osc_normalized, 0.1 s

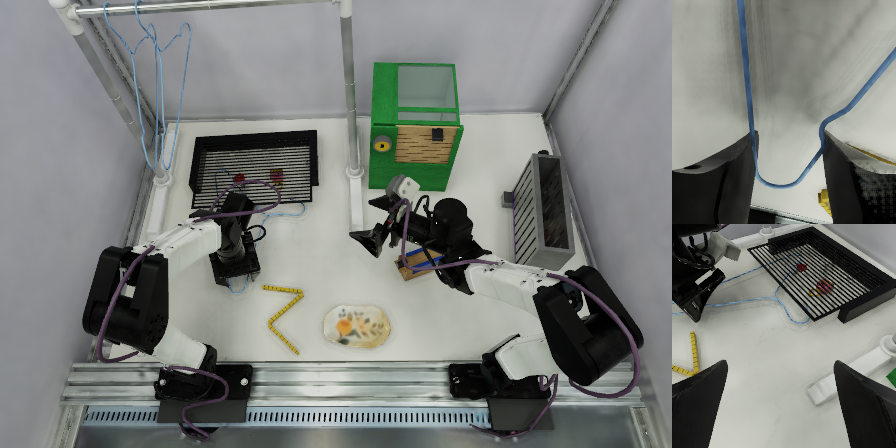R 297 -38 189, 48 87 -7, 87 -48 -1, 84. L 232 257 28, 15 14 -98, 31 -95 -9, 52. Camera -174 -13 980, 50 4 -87, 0 -100 -4

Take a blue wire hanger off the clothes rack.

[0.000, 0.000, 0.000, 0.000, 0.000, 0.000, -0.92, 0.000, -0.002, -0.001, 0.000, 0.000, 0.000, 0.76]
